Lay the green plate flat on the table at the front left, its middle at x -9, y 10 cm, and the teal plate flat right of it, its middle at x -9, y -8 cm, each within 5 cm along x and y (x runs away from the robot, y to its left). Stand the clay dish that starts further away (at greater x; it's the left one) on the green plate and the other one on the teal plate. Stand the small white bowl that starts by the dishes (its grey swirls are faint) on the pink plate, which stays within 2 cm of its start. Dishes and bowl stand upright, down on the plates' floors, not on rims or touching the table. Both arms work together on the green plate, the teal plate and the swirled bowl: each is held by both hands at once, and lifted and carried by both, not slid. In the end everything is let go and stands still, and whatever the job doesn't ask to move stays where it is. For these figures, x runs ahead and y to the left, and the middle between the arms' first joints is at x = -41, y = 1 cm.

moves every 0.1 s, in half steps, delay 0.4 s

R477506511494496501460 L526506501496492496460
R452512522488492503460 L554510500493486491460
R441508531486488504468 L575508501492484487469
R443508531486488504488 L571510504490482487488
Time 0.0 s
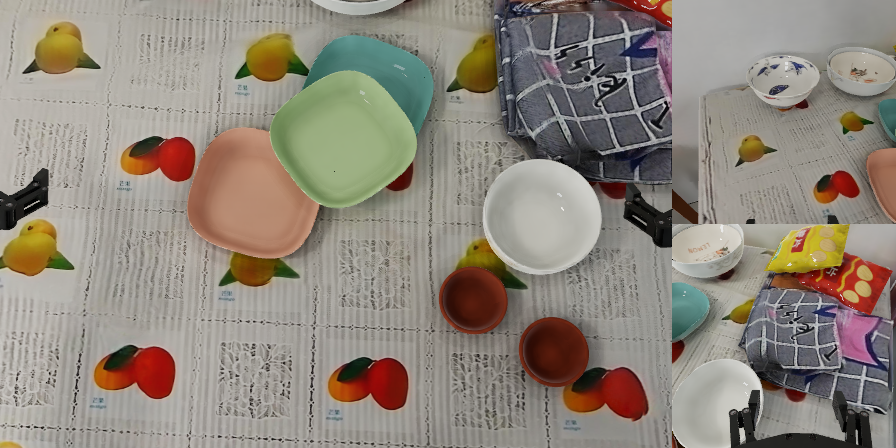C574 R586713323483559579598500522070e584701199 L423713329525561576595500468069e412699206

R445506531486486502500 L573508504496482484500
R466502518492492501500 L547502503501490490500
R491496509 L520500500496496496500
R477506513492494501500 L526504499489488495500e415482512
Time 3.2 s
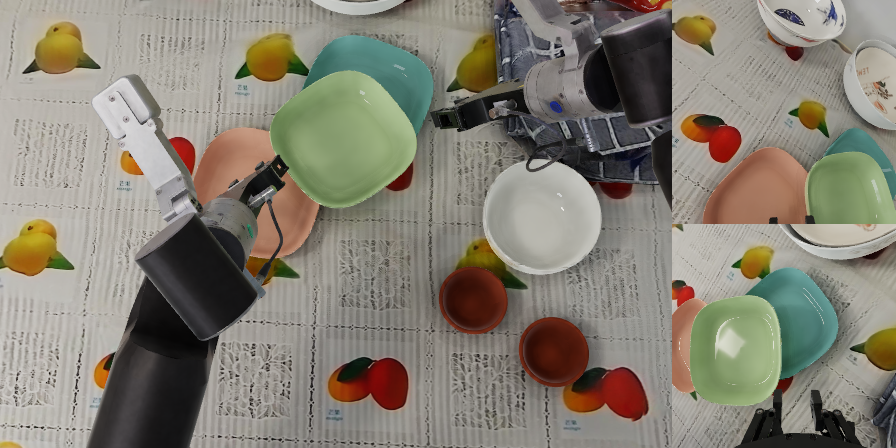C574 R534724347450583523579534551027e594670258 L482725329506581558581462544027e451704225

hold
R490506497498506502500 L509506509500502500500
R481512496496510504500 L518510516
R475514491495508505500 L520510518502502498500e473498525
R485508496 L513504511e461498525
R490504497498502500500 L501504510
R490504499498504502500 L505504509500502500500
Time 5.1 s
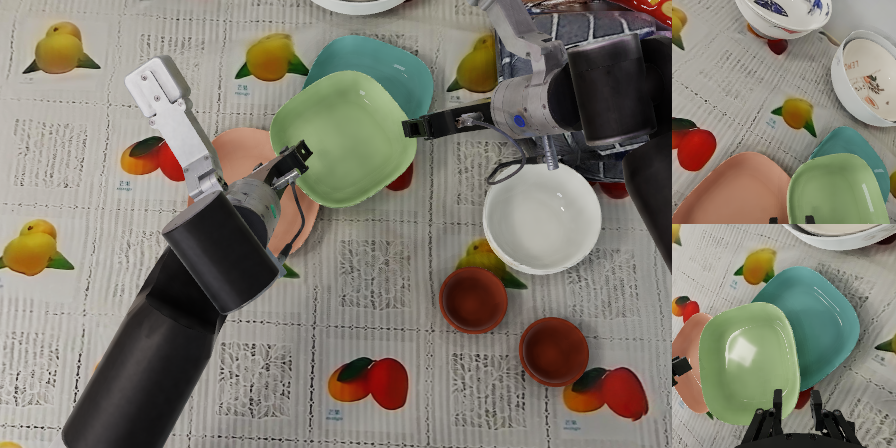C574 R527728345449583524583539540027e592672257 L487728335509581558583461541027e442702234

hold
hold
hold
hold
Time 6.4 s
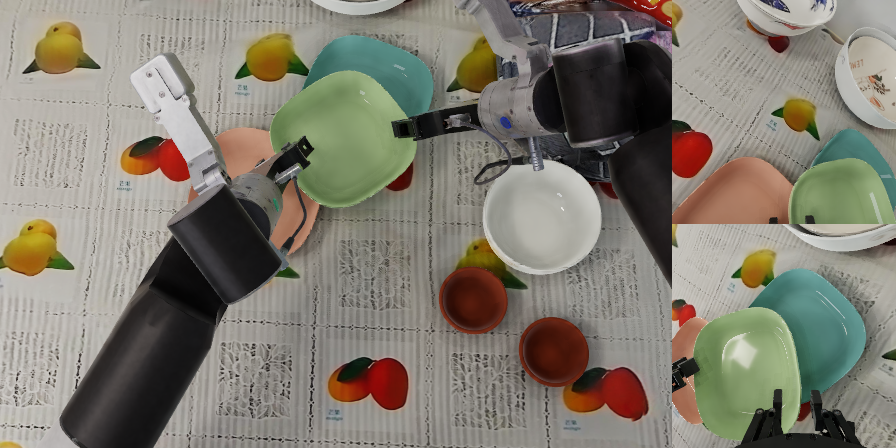C574 R524733347449582524583540540027e591670259 L488733338509581558582461541027e440701237

R490512501e497484512 L501508508e486494514
R492510501e499480512 L503508508e482492514
R504506504 L499504506
hold
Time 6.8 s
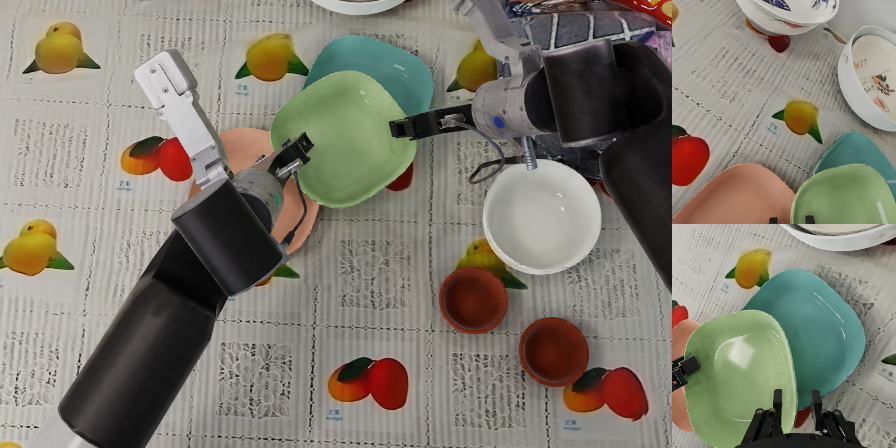C574 R523735348450583524583539540027e590669261 L488735340509581558583461541027e438700239

hold
hold
hold
R498500500500500500473 L500500500500500500474
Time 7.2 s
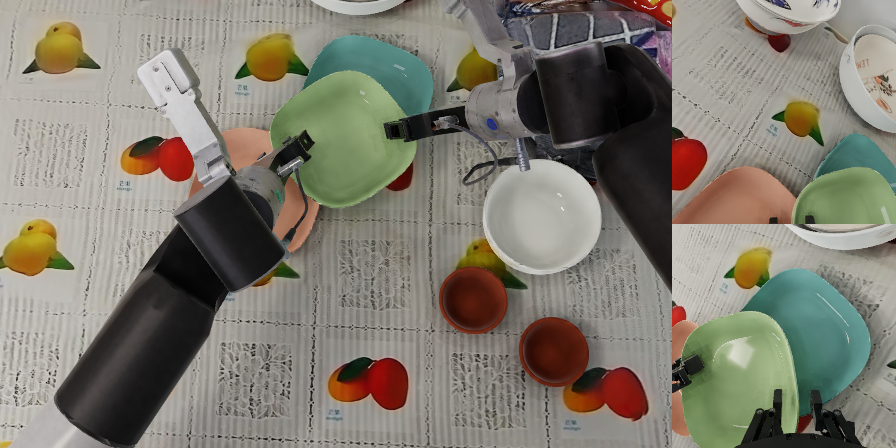C574 R522737348449583524583539540027e590667262 L488737341509581558583462541027e436700241

R498500500500500500473 L500500500500500500474
R500500500500500500485 L500500500500500500485
hold
hold
hold
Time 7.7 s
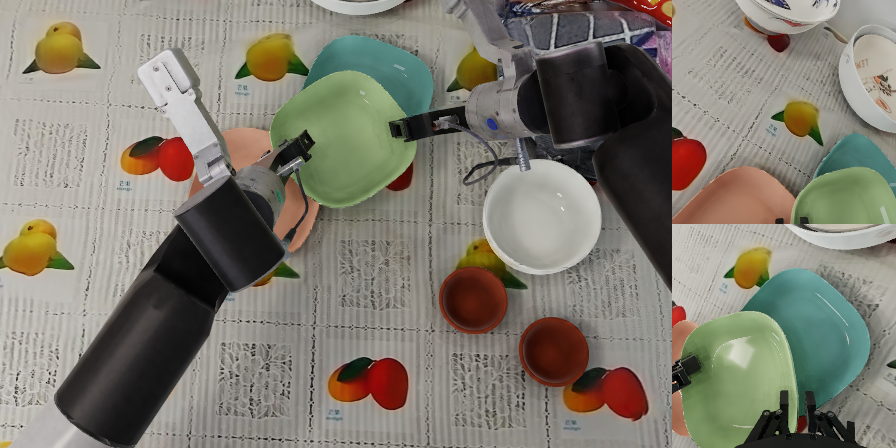C574 R522737348449583524583539540010e590667262 L488737341509581558583461541010e436700241

R500494500 L498494500
R500488500 L498490500
R500476500 L498478502
R500468500 L500468502
R500456500e513472507 L500456502
R500450500e515466506 L500450502e492490521
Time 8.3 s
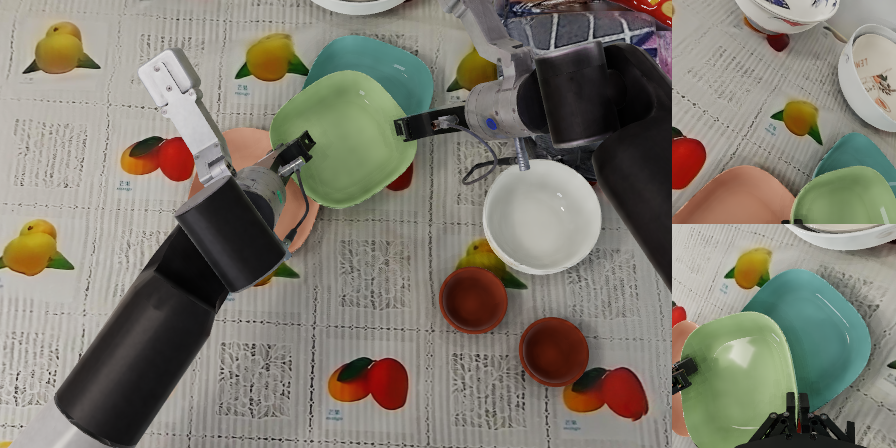C574 R522736348449583524583539540004e590667262 L488736341509581558583461541004e437699241

R502464502 L500466504e490492515
R500486502 L498486504
hold
hold
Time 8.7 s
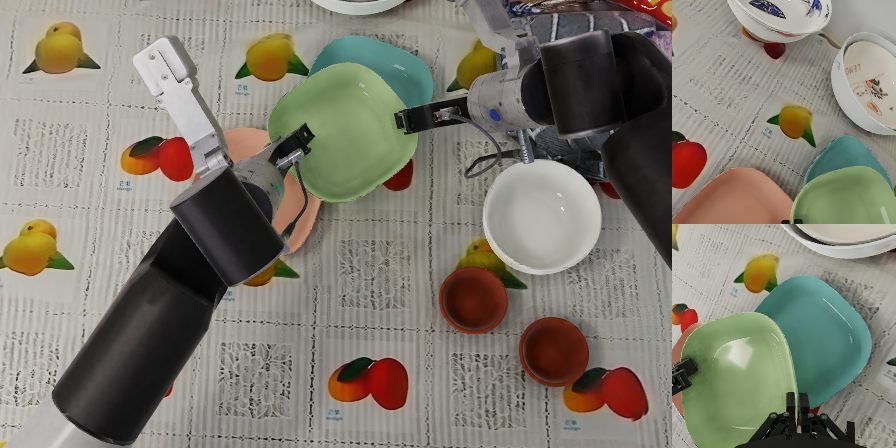C574 R522730348449583524583539540004e592664262 L488729341509581558583462541004e437699242

R487502473498506500497 L484504482500506500497
R474506447498512500497 L470506463500512500497
R468510433500514502497 L463510456500514500497
R468510431500514502497 L463510456500516500497
R468510431498516500497e524518467 L465510458500518502497
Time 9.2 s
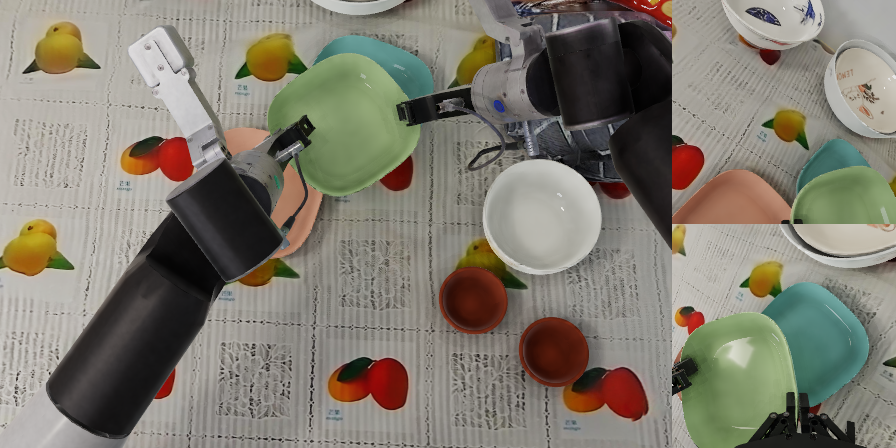C574 R522726347450583525584539539004e594663262 L488726341510581558583461540004e435698243

R466510432498516500497e519516470 L463510460500518502497
R468508431500516500497 L465508460500518500497
R466510430498518502497 L465508460498518500497
R466510430498518502497 L465508462498520500497
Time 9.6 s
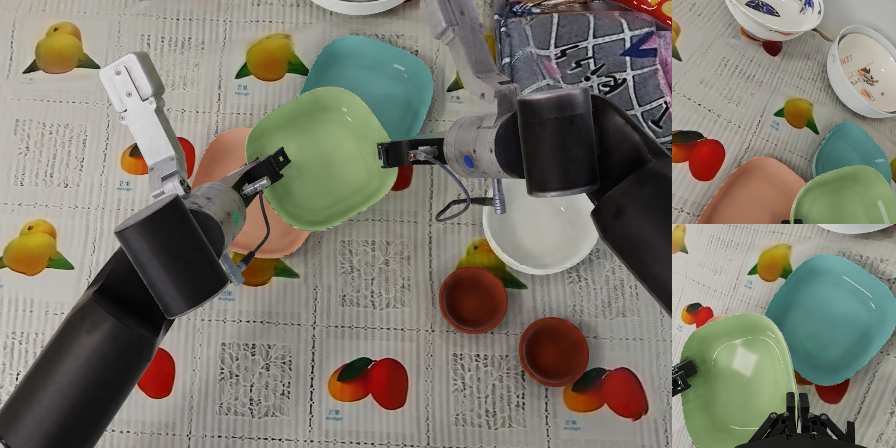C574 R516727336453583531587539529004e598669255 L481727332516580557587461530004e425699236

R466508432498518502497 L466508464500520500497e434474471
R464508430498518500497 L467508462500518502497e434470471
R461510428498518500497 L465510462500518502497
R459510428498516502497 L466510464500520502497
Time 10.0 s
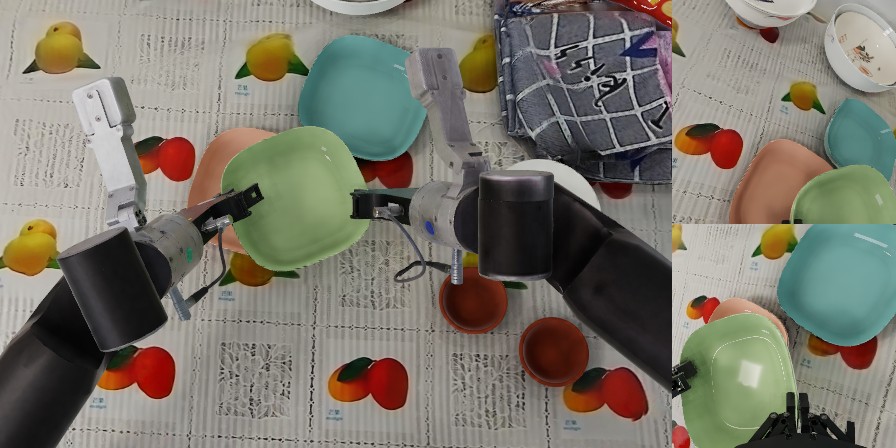C574 R510729323458583537591539517004e601673249 L475729324524580554590461518004e413697229

R459510428498516502497 L465508462498520502497
R457508428498516502497e470542483 L465508462498518502497
R457510428498516502497 L467510462500516502497
R457514428496516502497 L467514462500516502497
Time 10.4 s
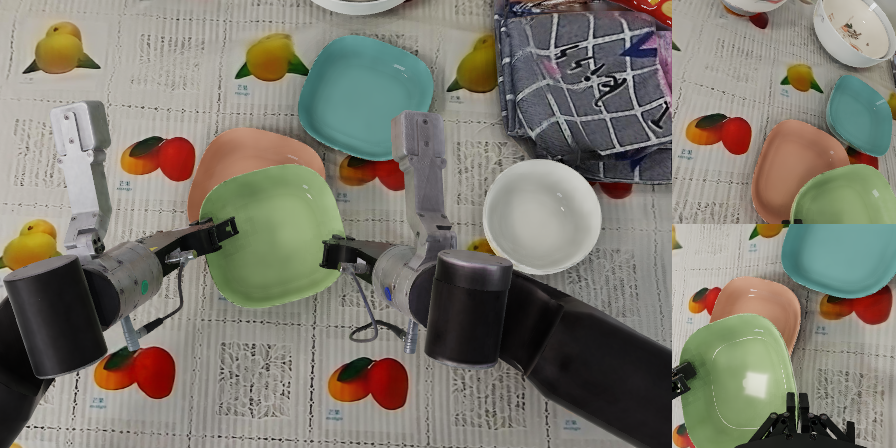C574 R504730311464583543592539503004e599678245 L469730317532580551592461504004e401692223

R457514428496514502497 L467516460498518502497
R458520430498514502497 L469520461498516502497
R461524438498512502498 L474524467500512502497
R473520455496506500497e478500521 L481520476500508500497
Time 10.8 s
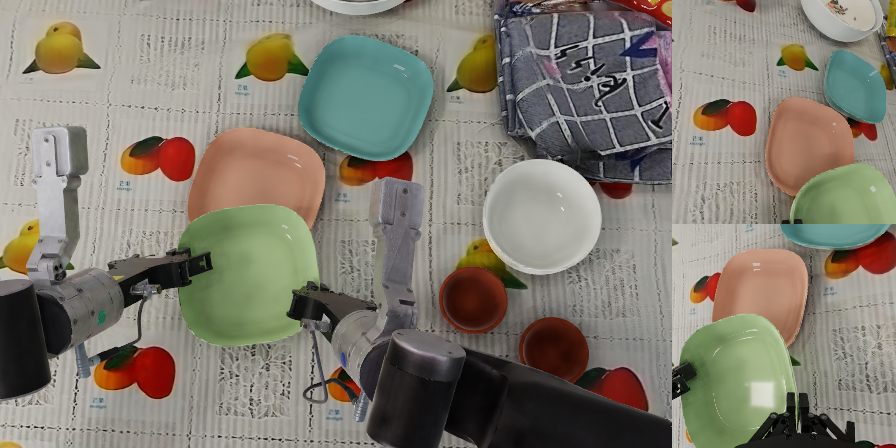C574 R497731299470582548592539490004e593686242 L464731309538580546592461491004e391685217

R478522468e489492523 L486522484
R486520482500500500497e488504503 L489522491500502500497
R485526478 L491526489
R490516483 L495518493
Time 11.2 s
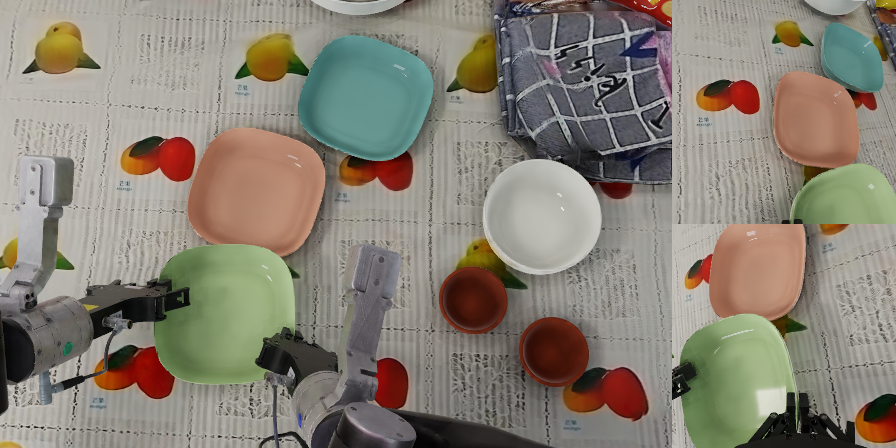C574 R491735288475582551590540480004e586692240 L459735302543581541591462481004e385678212

R493514489 L498516496
R493516491 L498518500
R495516491 L498518500
R495514493 L500516500
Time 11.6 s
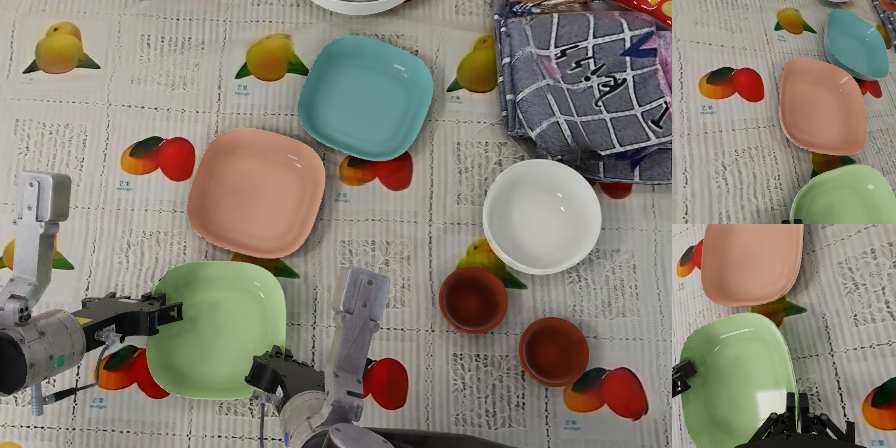C574 R489739285476583551589540479004e584692242 L457739300543581540590462479004e383676210

R495510493e499494510 L500512502
R495512493e499494512 L500512502
R496510496 L500512504
R497508494 L500510504
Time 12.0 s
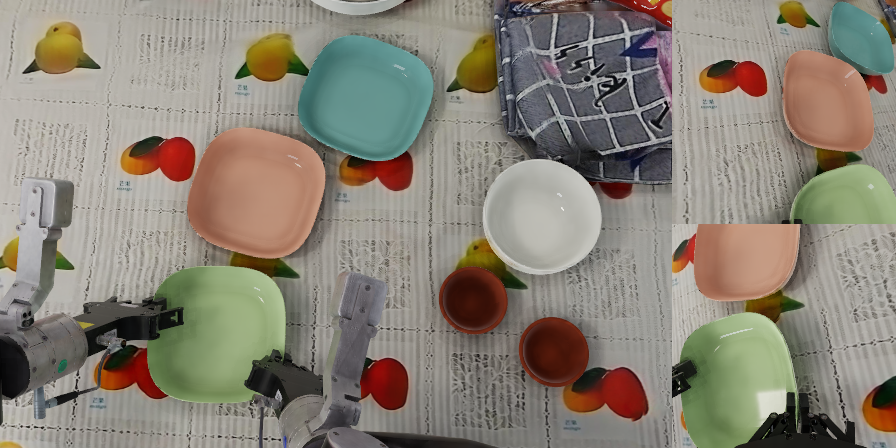C574 R489742284476583551589539479004e584692242 L456742299543581540590462479004e383676210

R497504494500500500514 L500504502500500500514
R495500495500500500513 L500502502500500500513
R497502494498500500510 L500502502500500500510
L502500500
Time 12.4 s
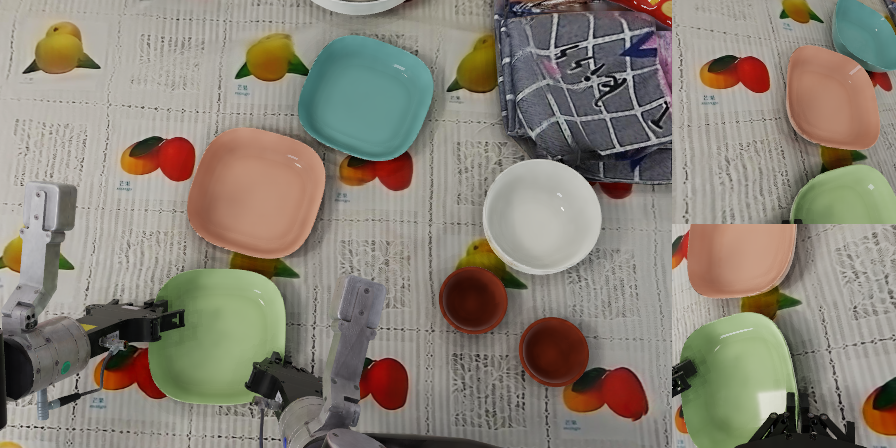C574 R488744284476583551589539479004e584691243 L456744299543581540590462479004e384677210

L504500498
L504500498
L504500498
hold
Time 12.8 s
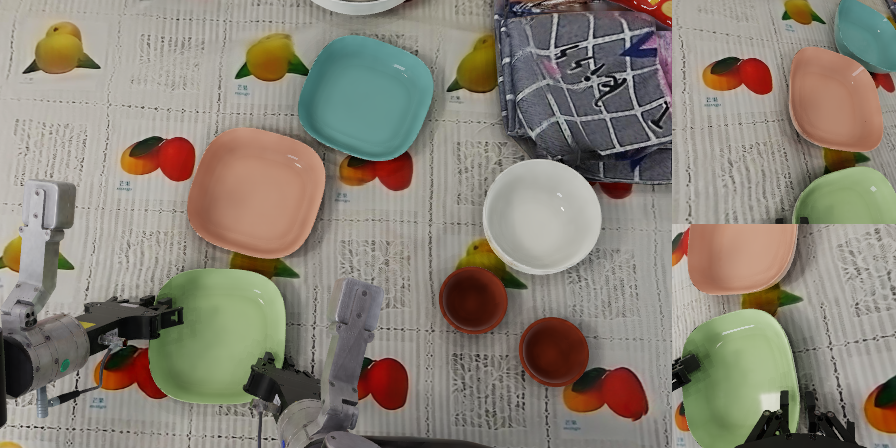C574 R488745283475583550589540479015e584691243 L456744300543581540590463480015e384677210

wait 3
R513476505 L494476503
R527452507 L487452508
R536452532502500500511 L497448527502502500510
R540466550502502500511 L516456536502502502510
R541478562504504500507 L535464544502502500507
R540486564 L548474545
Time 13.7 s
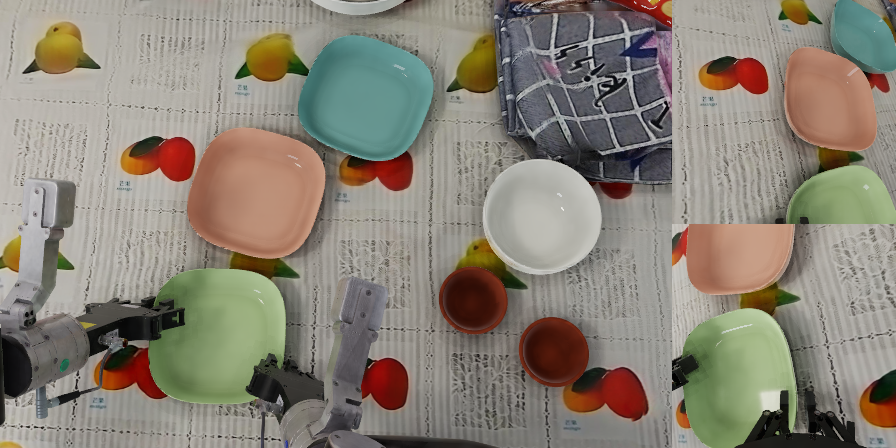C574 R490742283475583549589539478015e585690243 L456741299544581539590461480015e384677211

R540494566 L546482549500502500500
R540496568502504500500 L546484549498504500500e526514567
R540496566e522468516 L542486553e522504572
R540496566500504498500e520468518 L537488558502504500500
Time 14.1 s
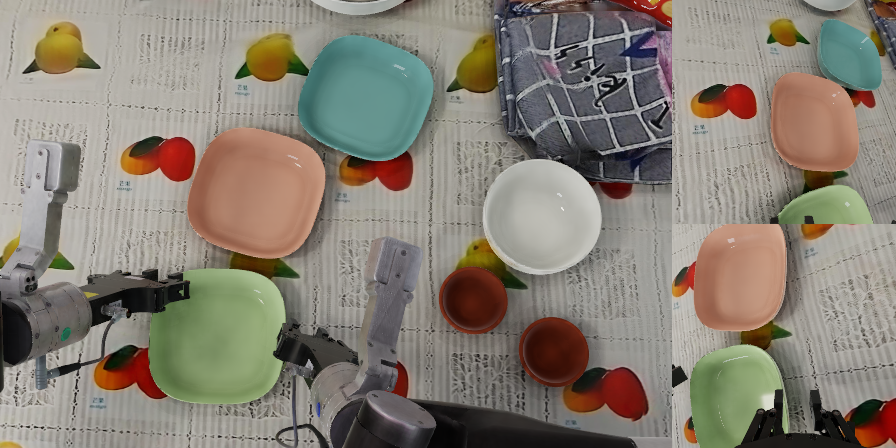C574 R497736292476583550589540477026e592686244 L460734306544581539590462478025e386679217

R542494570 L539492558
R538494568502504500500 L537494558500502500500
R540494566 L535496558498504500500e528488569
R540494564502504500500 L535494558e522478570
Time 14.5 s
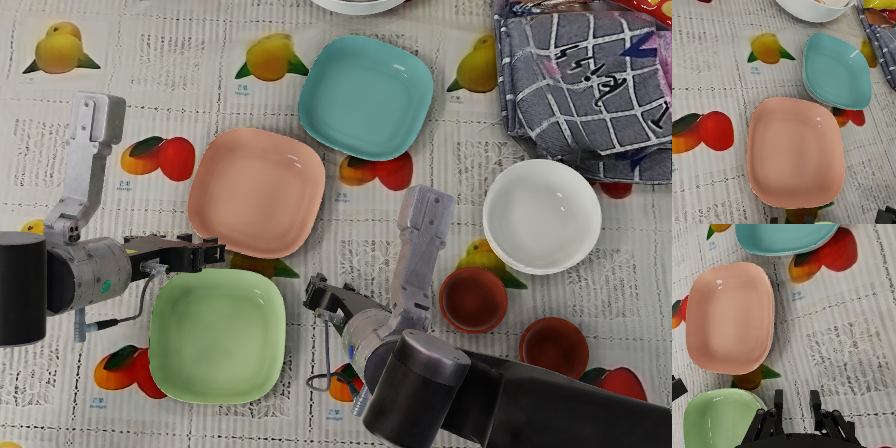C574 R504736304476583550588540476026e596681246 L469732315544582536589462477025e393683230

R540494566 L528494563500502502500
R538496566500504498500 L533496561500504500500
R540496566 L531498561
R536492566 L527500559498502500500e529470561
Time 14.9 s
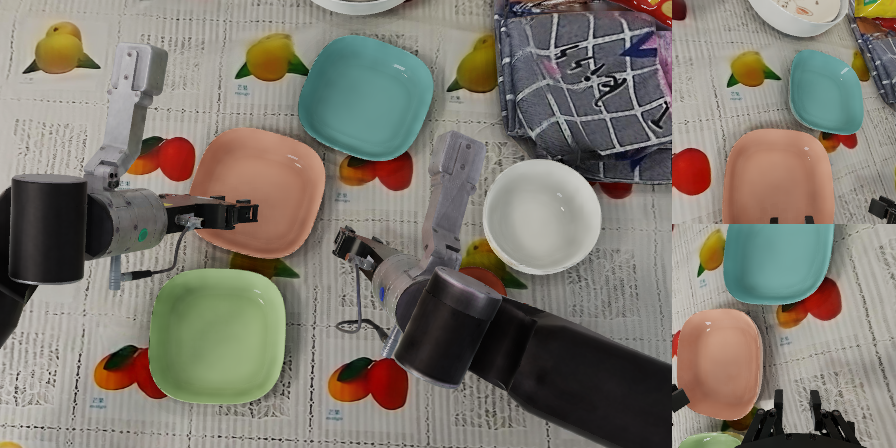C574 R511735317477583550588540474026e598677248 L477731326546582534589461474025e400684242

R538494564502504500500 L525502559498504500500e528462563
R538494566 L518502568
R531494559 L517504560500502502500
R526492551500502500500 L514504549
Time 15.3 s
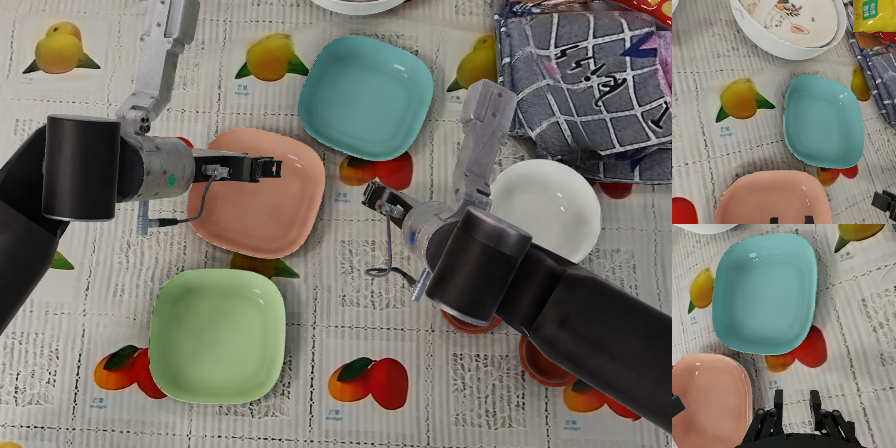C574 R519735329479584550588539472026e599674250 L483731337546583532588461473025e407682253

R521494540 L509502541498502500500e521464538
R511496525 L505502524e505468528
R508496519 L499498524
R509496521 L501502522
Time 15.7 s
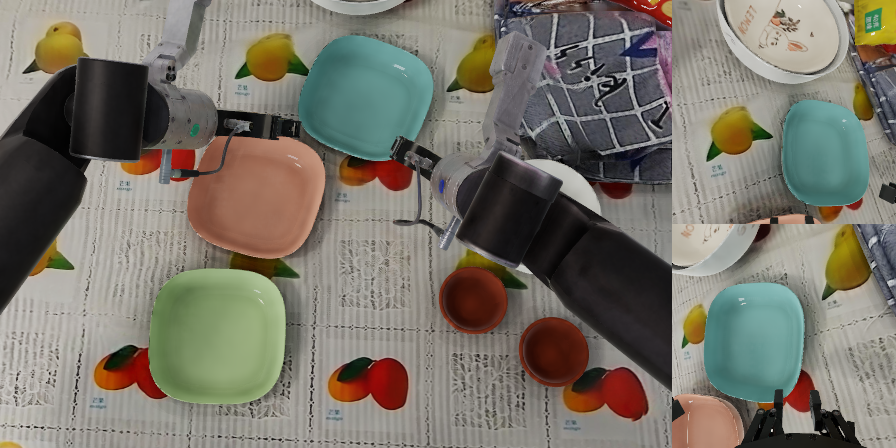C574 R526735341480584551587539470026e598672253 L487733349547583530588461471025e414676263

R510496521 L501502522
R508496517 L502500518
R506496515500502500500 L502500516e506478515
R504496516e492506501 L502500516e504476516
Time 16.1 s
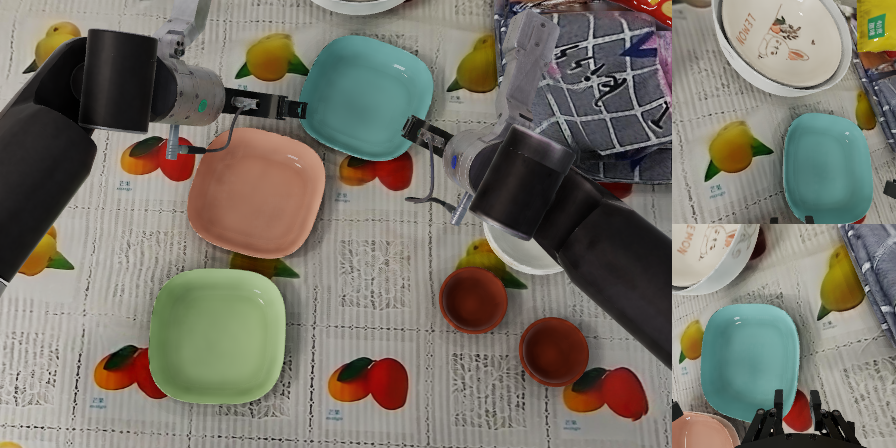C574 R529735346480584551587539470026e597671254 L489733354547583529587461470025e417671269

R504496514e494506501 L494500519
R505500509 L498500516
R505500507 L501500512
R501498506 L499500508
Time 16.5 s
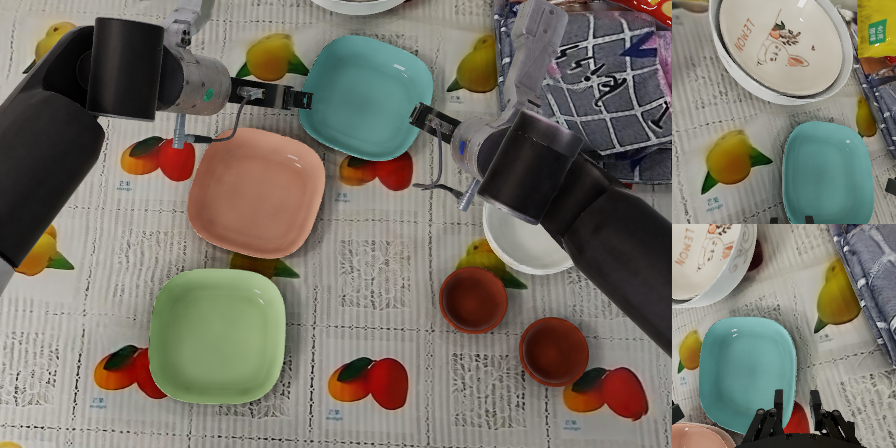C574 R531734349481584551587539469026e596670255 L490734356547583529587461470025e419668271

R498496504 L498500504
R498496502 L498498504
R498496502 L498498504e498490504
R498496502
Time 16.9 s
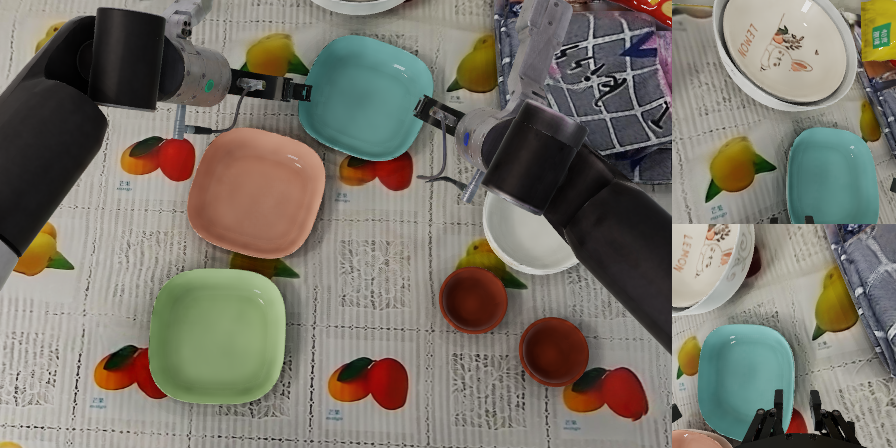C574 R532735351481584551587539469026e596671255 L490734358547583529587461470025e421666273

L494500503
L494500503
hold
hold
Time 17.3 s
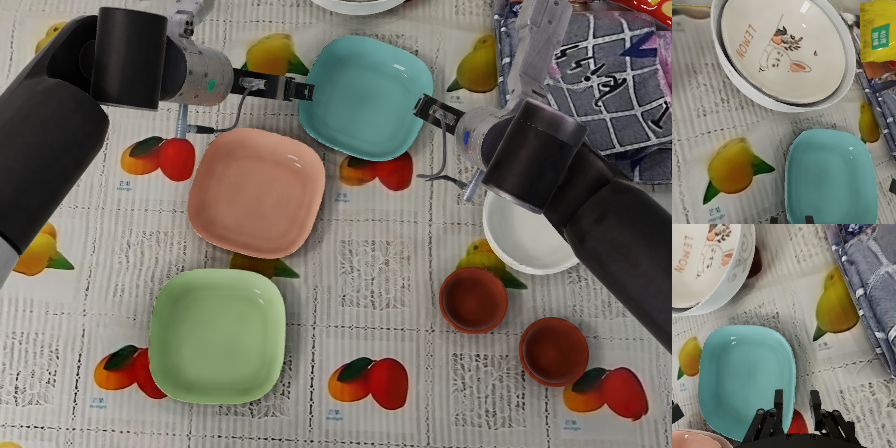C574 R532734351481584551587539469026e595671256 L490734359547583529587461470025e421666273

hold
hold
R497518510 L511516507
R494530519 L517530510
